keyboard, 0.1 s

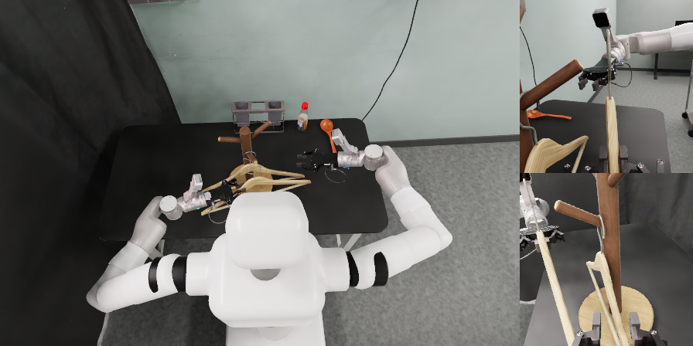R 132 986 623, -97 21 11, 12 6 99, 30. L -87 989 510, 96 0 30, 29 -2 -96, 12. Camera 1216, -2 87 50, 100 2 0

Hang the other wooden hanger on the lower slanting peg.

L> d1 r1 w2 x12
